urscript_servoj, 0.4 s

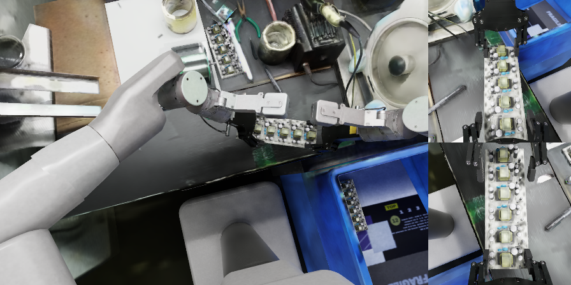R joints 29 82 -48 -121 40 38 40, 322 -225 106, 18 46 -87, 93 -38 0, 52. L joints -90 18 112 -77 -59 9 -50, 372 -103 112, -27 -63 -73, -92 38 0, 69. Camera 266 38 773, 14 -3 -99, -25 -97 0
servoj([0.5115, 1.4366, -0.8391, -2.1136, 0.7050, 0.6575, 0.6898]) # right
rq_move(65) # right
servoj([-1.5758, 0.3204, 1.9562, -1.3442, -1.0277, 0.1505, -0.8783]) # left
rq_move(3) # left

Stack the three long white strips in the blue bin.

servoj([0.4248, 1.6744, -0.9074, -2.1143, 0.8212, 0.3949, 0.6420]) # right
rq_move(214) # right
servoj([-1.6384, 0.3977, 1.9463, -1.3735, -1.0382, 0.1481, -0.9514]) # left
rq_move(0) # left
